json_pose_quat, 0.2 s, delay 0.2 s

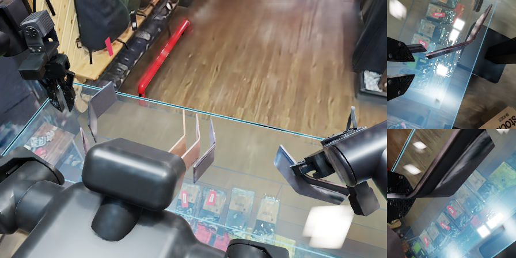R 388 -290 126, 29 34 -89, -76 65 0, 5. L 315 399 169, -18 -8 -98, -43 90 0, 19. Camera -121 -193 852, 57 23 -78, 38 -93 0
{"right": {"position": [0.388, -0.290, 0.126], "rotation": [0.208, -0.408, 0.884, 0.097], "gripper": 0.005}, "left": {"position": [0.315, 0.399, 0.169], "rotation": [0.096, 0.217, -0.971, 0.022], "gripper": 0.019}}

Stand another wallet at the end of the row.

{"right": {"position": [0.383, -0.229, 0.124], "rotation": [0.171, -0.649, 0.725, 0.151], "gripper": 0.000}, "left": {"position": [0.315, 0.399, 0.170], "gripper": 0.020}}
